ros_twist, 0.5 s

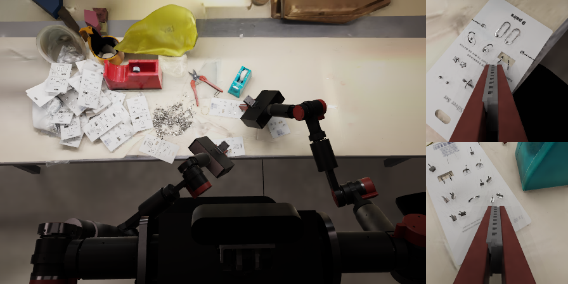R 517 -79 18, 40 51 -76, 78 -62 -1, 0. L 344 -4 18, 37 -41 -83, -74 -67 0, 0. Camera 17 50 1187, 30 -1 -95, -2 -100 0

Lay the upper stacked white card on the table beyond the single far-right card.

right_twist: {linear: {x: 0.001, y: -0.001, z: 0.028}, angular: {x: 0.00, y: 0.00, z: 0.00}}
right_gripper: {position: 0.000}
left_twist: {linear: {x: 0.002, y: 0.005, z: 0.021}, angular: {x: 0.00, y: 0.00, z: 0.00}}
left_gripper: {position: 0.000}
